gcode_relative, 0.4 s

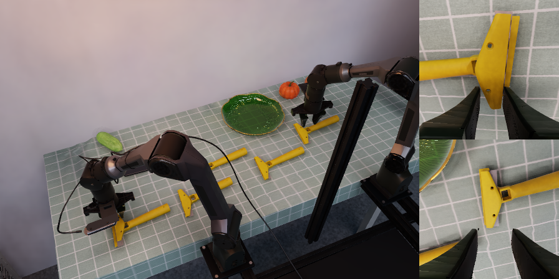R 298 -183 98, 8 -9 -99, -22 -97 8, 36. L 236 550 49, 7 -11 -99, 11 99 -10, 24. Camera -459 557 1016, 64 -29 -71, -42 -91 0

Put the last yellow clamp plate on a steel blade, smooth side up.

T2 G91 G1 X-0.3 Y0.4 Z-9.8 A0.0 B0.0 C0.0 S18.9
